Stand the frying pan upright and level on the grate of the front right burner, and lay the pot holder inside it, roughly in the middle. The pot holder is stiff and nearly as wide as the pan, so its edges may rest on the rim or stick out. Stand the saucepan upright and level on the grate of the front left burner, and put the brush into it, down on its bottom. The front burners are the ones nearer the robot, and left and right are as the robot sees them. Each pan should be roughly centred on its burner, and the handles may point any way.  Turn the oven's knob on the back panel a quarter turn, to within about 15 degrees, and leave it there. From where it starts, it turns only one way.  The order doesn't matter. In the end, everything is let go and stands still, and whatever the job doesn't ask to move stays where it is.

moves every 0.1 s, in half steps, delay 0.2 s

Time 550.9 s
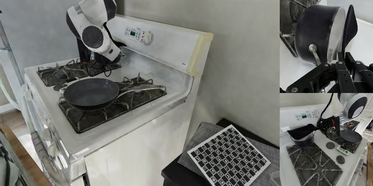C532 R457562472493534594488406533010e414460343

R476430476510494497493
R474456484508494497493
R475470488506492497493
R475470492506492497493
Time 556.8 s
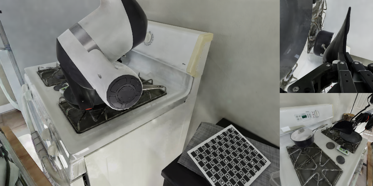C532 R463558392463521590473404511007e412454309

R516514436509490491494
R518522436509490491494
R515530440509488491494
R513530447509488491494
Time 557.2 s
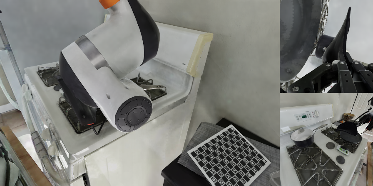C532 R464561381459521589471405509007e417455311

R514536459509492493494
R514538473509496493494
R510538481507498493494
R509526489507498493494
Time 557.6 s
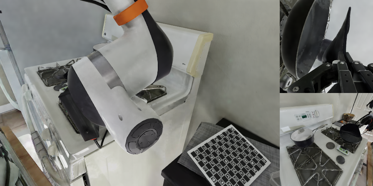C532 R465567373455520587470405506007e425457316

R508518495507500493494
R510512501509500493494
R510510503509500493494
R510510505509502493494
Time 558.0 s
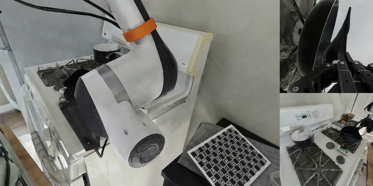C532 R465572371454520586470405506006e431459321

R513512507509502493494
R513516507507504493494
R513518509507504493494
R513516509507504493494
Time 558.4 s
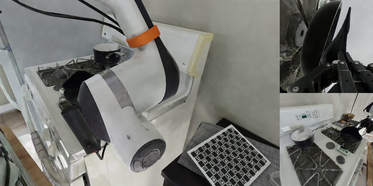C532 R465574370452520586470405505006e433461323

R515512511505506493495
R517508511505506493495
R517506513505506493494
R517506513505506493518
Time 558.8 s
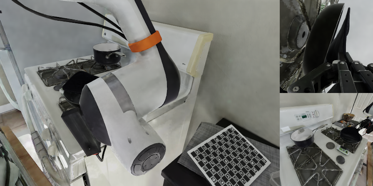C532 R464575370452519586470405504006e435461324

R517506513505506493518
R517506511503506494517
R511504507503504494509
R504500504
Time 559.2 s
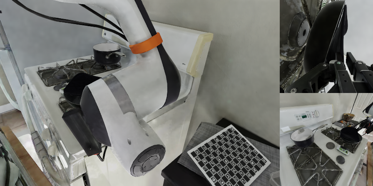C532 R465576370453518586469405503019e436462324

hold
hold
hold
hold
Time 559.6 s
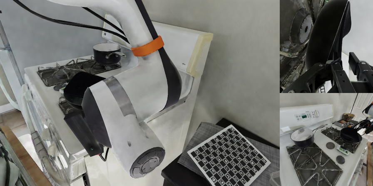C532 R466576371455518587467406502024e437462325

R498496502
R498496502
R498496502
R498494502
R498496500
R496496500
R496498500
R496500500
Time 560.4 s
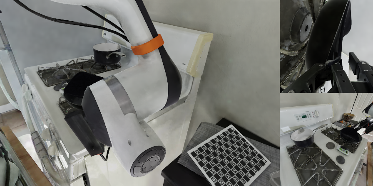C532 R467576371455519587466406502024e436462325

R496500498
hold
hold
hold
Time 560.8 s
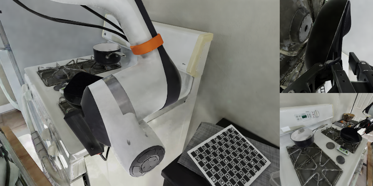C532 R467576371455518587466406502024e436462324

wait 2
R514494475
R526488450
R536472431494498499500
R539452420490496495500
R525424444481494486500
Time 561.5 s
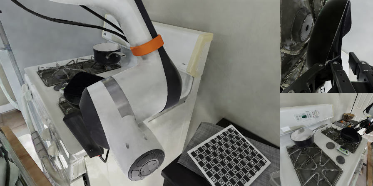C532 R468576369456519588466406504024e435461323

R509400471472494478500
R481408510463494471516
R453418540461496465516
R427440563465496465514
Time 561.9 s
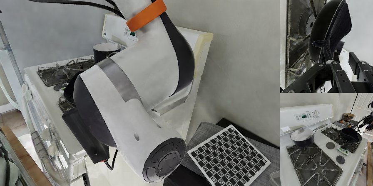C532 R473569360457532584460409514025e425458314

R414458572467496465500
R423476559473498472500
R424494551471498472500
R428504547467498473500
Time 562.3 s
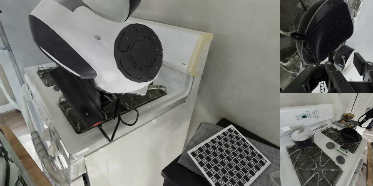C532 R467561369463554576446421529040e397455297

R426512551461496469500
R425512555457496468500
R423514559457496468500
R421516559459496468500
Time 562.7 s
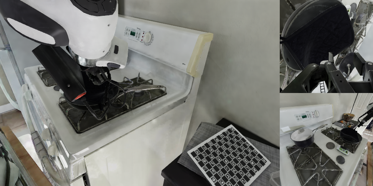C532 R457560378472570566436435541040e379459289

R438514544470496475500
R440518544470496477500e462518497
R440520546470496479500e473508510
R444522543470494481500
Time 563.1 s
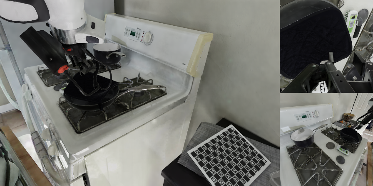C532 R447561387484584552427455552040e368464286

R437524554470494481500
R431524560468494481500
R431524560468494483500
R428522569468492483500
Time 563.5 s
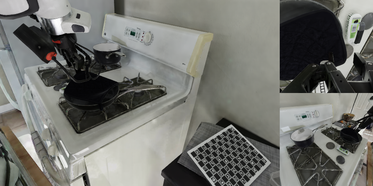C532 R440564393496592540423471557040e363466288

R430524571471492487500
R434524568473492490500
R441524561475492494500
R456520548480492498500
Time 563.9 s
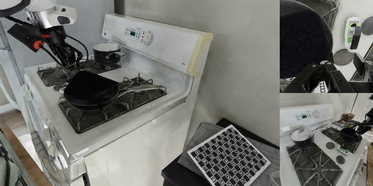C532 R432566400507596528421488561040e360467291

R466520541482494500500
R469518537482494500500
R467518537482494500500
R467516535484492501500
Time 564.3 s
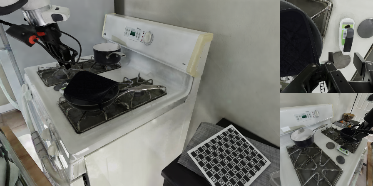C532 R427568405513597521421497561040e360465296

R467516533484492503500
R468514529486492503500
R468514529486494503500e520482542
R466514527486494503500
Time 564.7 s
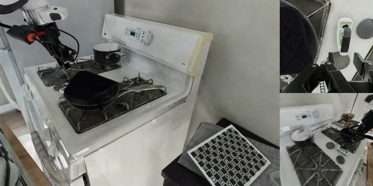C532 R425569408516597517421502561040e360465299

R470512523486494503500
R474510518488494505500
R475508514489494507500
R477508512489494509500
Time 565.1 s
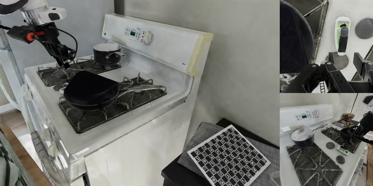C532 R424570410518597515421505561040e360464302

R477508510489492509500
R477508510489492509500
R479508508491494509500
R484506505495496507500
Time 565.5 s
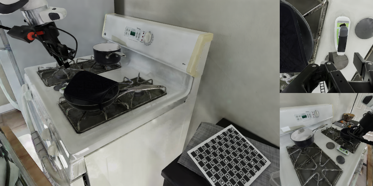C532 R423570411518597514420506560040e360464303

R490504503
R496502498
hold
R502498496
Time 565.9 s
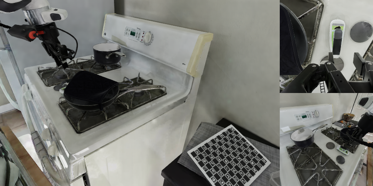C532 R421571412514598511419505559040e363462305

R502498496
R502498496
R502498496
R502498496
R502498496
R502498496
R502500496
R502500496
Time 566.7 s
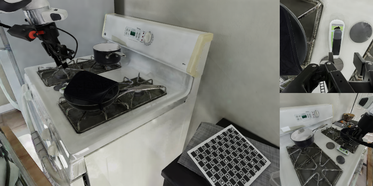C532 R421571413514598511419505559040e363462305

R500502496
R500502496
hold
hold
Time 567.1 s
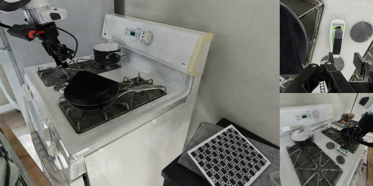C532 R421570412515598511419505559040e363462305

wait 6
R504522504500502500500
R507542507
R511568513500506500500
R518588520502508502500
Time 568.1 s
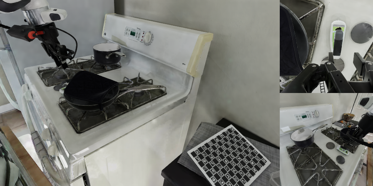C532 R421571411515598511419506558040e363462306

R518588524502510504500
R514584525502510504500
R510574527502508504500
R508568527504506504500
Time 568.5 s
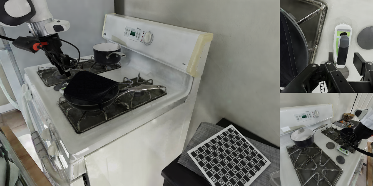C532 R423582411516598509420508559040e366460312

R504548526504504504500
R500530524504504504500
R498514522506504503500
R498506522506504501500
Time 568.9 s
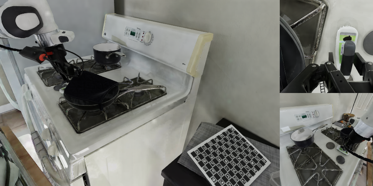C532 R425590412516598508420508560040e373458321

R498502522506504499460
R500502520506504499460
R499502516504504502462
R499502512502504502472
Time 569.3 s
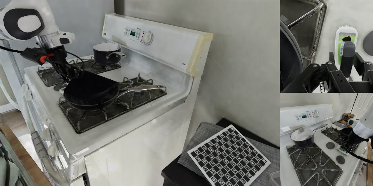C532 R424591413515598509420507560033e375457322

R501502508500502502480
R499502506500502502480
R498502502500500502480
hold
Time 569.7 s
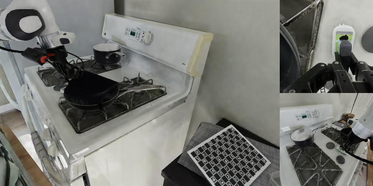C532 R425591414516598511421506562020e376457323

hold
R498502498
R498502498
R498476498
R498448498
R498406496
R498370496
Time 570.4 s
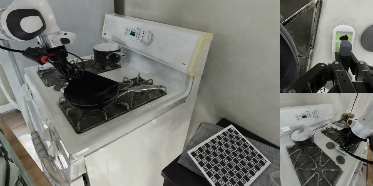C532 R425591415515598511422505562020e376457323

R498358498
R494362497
R489400493
R487436489
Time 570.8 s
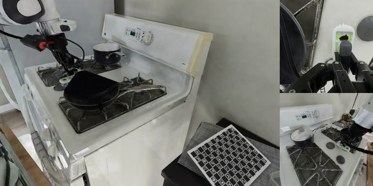C532 R426578416514599509422505563020e371458316

R487464487
R487476489
R487480491500496504490
R487482491500496504490
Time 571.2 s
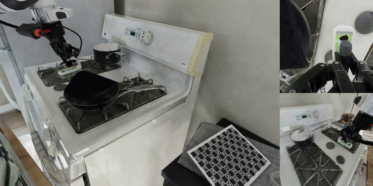C532 R426570416517598510423507563020e366461311

R487482493
R492484497
R496490498
R498496498
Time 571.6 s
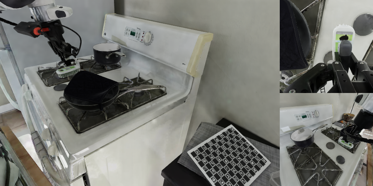C532 R425569415515598510422506562020e364461309

hold
R502504500
R502506500
R502506500
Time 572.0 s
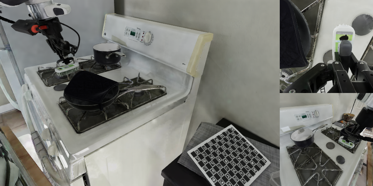C532 R424567415515598510421506561020e363462308

R502506500
R502506500
R502506500
R502504500
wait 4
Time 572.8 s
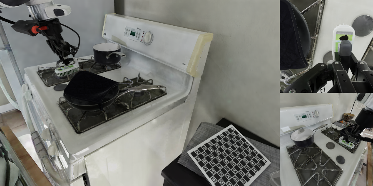C532 R424568414515598510421506562020e363462308

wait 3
R504472504502506500490
R505446508502514500490
R513420537502526500490
R518404563500536498490
R525424582498538498490
R528454592494534499490
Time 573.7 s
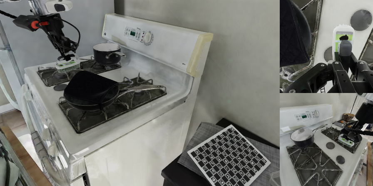C532 R426562417515598511425503567020e363462309

R529482596492530501490
R517496573492522503490
R517498577494520505490
R517496581496522504490
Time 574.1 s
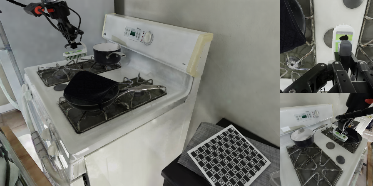C532 R431555429519598509437505577020e365461319

R520494593496524502490
R513492573496518504490e599482555
R513490579499520506490e627482551
R510494571497518506490
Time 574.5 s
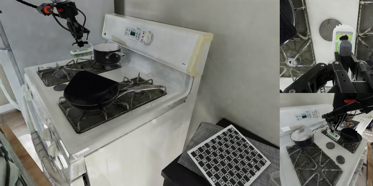C532 R435555439520598506444506583020e376458329

R508488568499518506490
R508480572503518506490e563506551
R508472562505516506490e518512545
R506474540500512500490
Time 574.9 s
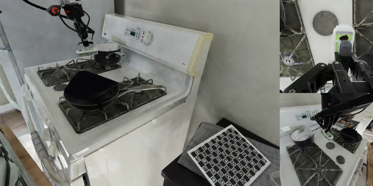C532 R438557448519598503450507586020e389457337

R502484550498516498490
R508490568496520498490
R520494589496524496490
R520498570493518493490
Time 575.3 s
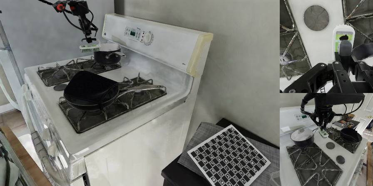C532 R440555455515599506455502589020e392459342

R523504576491516491490
R520504585491516493490
R523498600494520497490
R517496581496516496490
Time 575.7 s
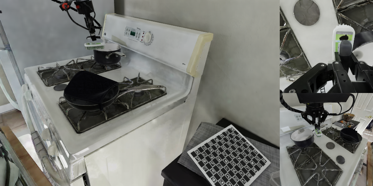C532 R444555464516599503465503594020e386465354

R519496583496518496490
R516494589496520496490
R517492603498524498490
R511492583498518498490
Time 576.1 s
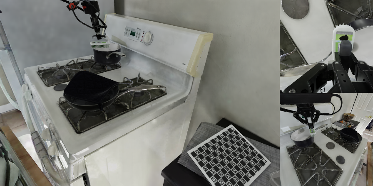C532 R448555475517598501472504596020e385474366

R513508583498518498490
R512520585498520498490
R510524585498522498490
R506546568498516498490
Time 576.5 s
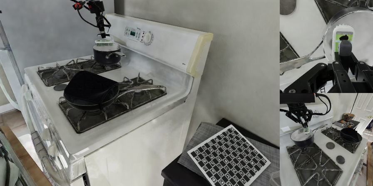C532 R452556485518598499480505598020e389484376

R498566548498510498490
R491576531500508498490
R484552524502506500490e490538519
R484540524504504500490e487528513
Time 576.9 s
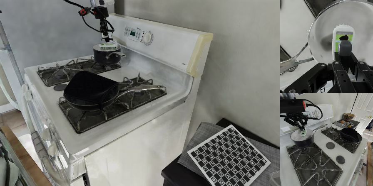C532 R455565492518598496486507599020e394494384

R486528521506504499490
R490524519506502497490
R489520517506502497490
R489518513
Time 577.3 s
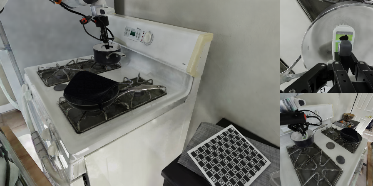C532 R454575493517598495487507599020e394499387

R489514511
R487512511
R485510511
R485510511
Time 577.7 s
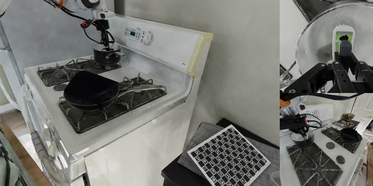C532 R455579493518598495487507599020e393501388

R485510511
R485506511
R483500512
R485498509
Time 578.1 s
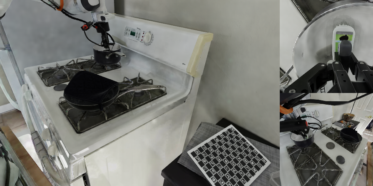C532 R455582493518598495487507599020e393502388

R485496509
R485496509
R485496509504502500520
R485496507504502500520
R488496505502502500520
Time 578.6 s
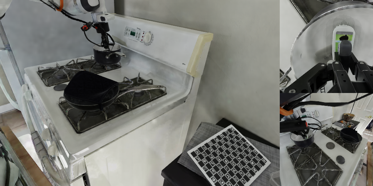C532 R454582494518598496487507599020e392503388

R494496501502502500513
R500494498
R502494496
R502494496
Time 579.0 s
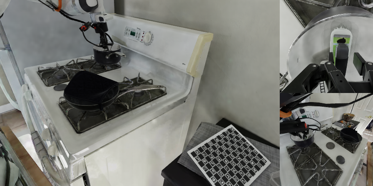C532 R453582495518598497487506599040e391502388

R500496498
R498496498
R496498498
hold
